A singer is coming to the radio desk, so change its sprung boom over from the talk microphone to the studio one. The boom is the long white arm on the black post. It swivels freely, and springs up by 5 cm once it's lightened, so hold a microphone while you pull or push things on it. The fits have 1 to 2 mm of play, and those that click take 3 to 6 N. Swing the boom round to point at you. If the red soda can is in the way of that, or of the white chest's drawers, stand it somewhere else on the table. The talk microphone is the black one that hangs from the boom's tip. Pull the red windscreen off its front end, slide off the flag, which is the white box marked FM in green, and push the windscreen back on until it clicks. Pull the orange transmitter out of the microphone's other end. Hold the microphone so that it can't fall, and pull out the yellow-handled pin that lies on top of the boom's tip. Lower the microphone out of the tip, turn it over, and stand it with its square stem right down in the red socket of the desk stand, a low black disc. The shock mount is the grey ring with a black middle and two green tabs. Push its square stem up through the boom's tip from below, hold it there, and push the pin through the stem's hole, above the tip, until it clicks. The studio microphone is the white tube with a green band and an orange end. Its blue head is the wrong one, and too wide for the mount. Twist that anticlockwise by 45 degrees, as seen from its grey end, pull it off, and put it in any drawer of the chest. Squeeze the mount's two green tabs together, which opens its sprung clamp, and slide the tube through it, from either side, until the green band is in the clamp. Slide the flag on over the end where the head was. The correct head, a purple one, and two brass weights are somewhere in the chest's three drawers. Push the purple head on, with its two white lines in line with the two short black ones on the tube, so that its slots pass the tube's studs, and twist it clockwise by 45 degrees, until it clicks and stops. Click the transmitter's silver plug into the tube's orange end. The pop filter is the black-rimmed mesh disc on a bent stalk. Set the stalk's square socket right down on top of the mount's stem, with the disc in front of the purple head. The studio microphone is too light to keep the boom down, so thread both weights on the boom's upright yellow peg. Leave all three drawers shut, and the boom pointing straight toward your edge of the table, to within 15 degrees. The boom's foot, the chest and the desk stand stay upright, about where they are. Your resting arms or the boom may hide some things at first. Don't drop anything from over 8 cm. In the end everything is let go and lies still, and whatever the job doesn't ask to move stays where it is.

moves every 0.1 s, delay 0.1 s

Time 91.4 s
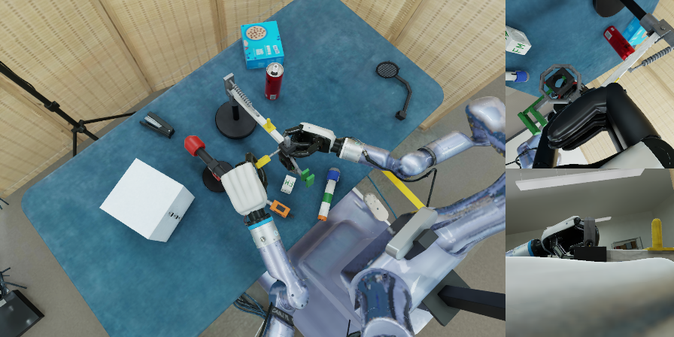C573 R524675314423454456442521579019e644656323 L505668303544552574450446568015e501647183

L509498506
L508499506
L508500506
L508499506
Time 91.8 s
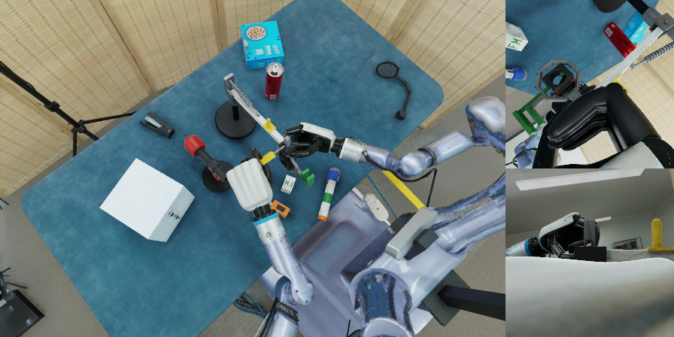C573 R524675314423454456442521579019e644656323 L508667305544552574450446568015e502649185

L505499503
L503500501
hold
hold
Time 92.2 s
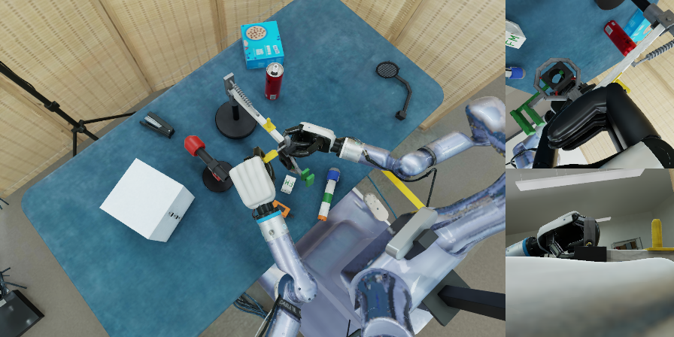C573 R524675315423454456442521579019e644656323 L509667306544551574450446567015e502650187

L505500504
L509500507
L510500507
L509500506
L507500505
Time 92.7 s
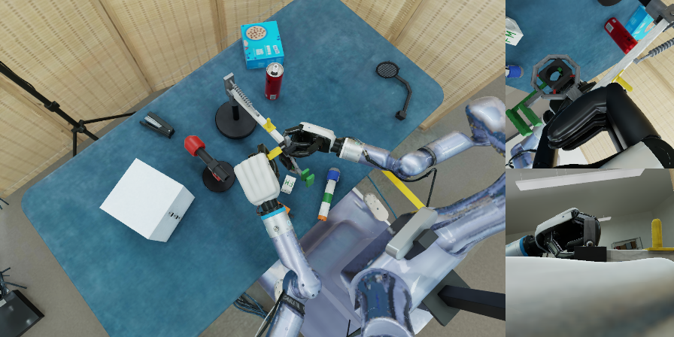C573 R524675315423454456442521579019e644656323 L512667308544552574450446568015e503652189

L506500504
L502500502
L502500501
L502500501
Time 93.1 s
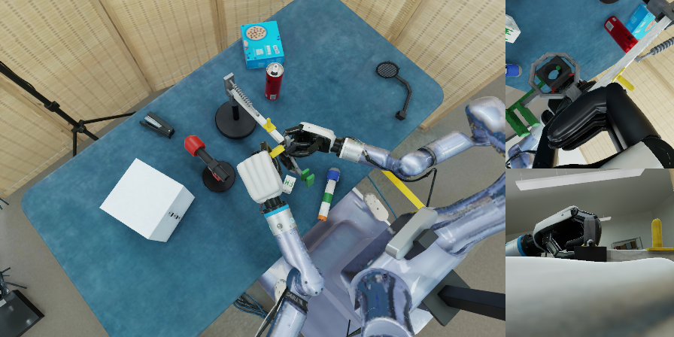C573 R524675315423454456442520579019e644656323 L513667309544551574449446567015e504654191

L502500501
L502500501
L502500501
L502500501
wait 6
R500499500 L502500500500500500526
R500498500 L501500500500500500526
L501500500500501500513
R500497501 L499499499500500500505
R500497502 L495498496
